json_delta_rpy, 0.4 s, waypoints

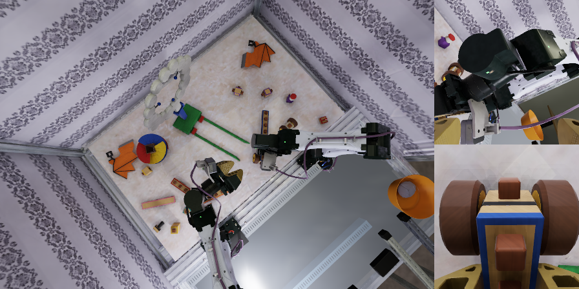R 172 -103 60, -4 16 -99, 73 68 8, 31. L 214 60 266, -5 -100 -3, -53 0 85, 66. Camera 259 98 950, 9 -6 -99, -65 -76 -1

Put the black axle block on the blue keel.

{"right": {"position": {"x": -13.7, "y": -6.4, "z": -6.3}, "rotation": {"roll": -2.6, "pitch": 3.5, "yaw": 1.2}, "grip": 0.00}, "left": {"position": {"x": 0.8, "y": -0.4, "z": -0.2}, "rotation": {"roll": -0.1, "pitch": -0.1, "yaw": -0.5}}}
